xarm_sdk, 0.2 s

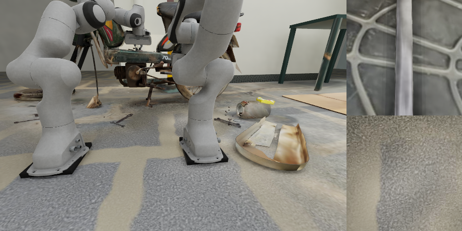R 329 -306 312, -1 1 -100, -2 -100 -1, 78. L 716 17 468, 36 11 -93, 27 -96 -1, 13. Camera -646 -98 403, 93 -11 -35, -12 -99 0
right.set_servo_cartesian([329.0, -305.8, 312.4, -179.4, 0.4, -1.2])
right.set_gripper_position(849)
left.set_servo_cartesian([716.2, 17.2, 468.3, -179.5, -21.9, 15.7])
left.set_gripper_position(141)

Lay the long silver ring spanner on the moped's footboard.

right.set_gripper_position(850)
left.set_servo_cartesian([715.0, 17.0, 469.1, -179.7, -21.8, 15.8])
left.set_gripper_position(108)
